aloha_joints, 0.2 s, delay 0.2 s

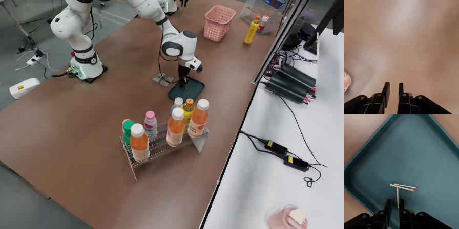R joints 12 34 7 -115 -9 147 -17, 563 -316 19, -2 -1 -100, 69 -73 0, 16. L joints -58 -9 4 -129 0 125 2, 320 124 292, 4 -7 -100, -80 -60 1, 18. Camera 888 -1139 884, -24 54 -81, 87 49 6
[-1.011, -0.158, 0.077, -2.259, 0.001, 2.175, 0.033, 0.21, 0.212, 0.593, 0.129, -1.999, -0.156, 2.566, -0.294, 0.18]

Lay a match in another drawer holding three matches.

[-1.011, -0.158, 0.077, -2.259, 0.001, 2.175, 0.033, 0.20, 0.195, 0.612, 0.140, -1.993, -0.154, 2.596, -0.305, 0.18]
